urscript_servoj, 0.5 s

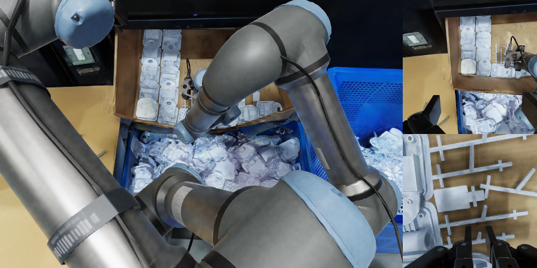R joints -48 -138 -108 -2 71 -45, 640 58 -54, 49 0 -87, 86 -13 49, 17. L joints -44 -53 -109 -84 70 40, 374 281 485, 52 3 -86, 1 -100 -3, 88. Camera -146 22 856, 55 5 -83, 5 -100 -3
servoj([-0.8410, -2.4050, -1.8856, -0.0282, 1.2370, -0.7883]) # right
rq_move(204) # right
servoj([-0.7736, -0.9165, -1.9108, -1.4643, 1.2158, 0.7066]) # left
rq_move(0) # left

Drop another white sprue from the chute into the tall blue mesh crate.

servoj([-0.8432, -2.4084, -1.8836, -0.0265, 1.2390, -0.7901]) # right
rq_move(255) # right
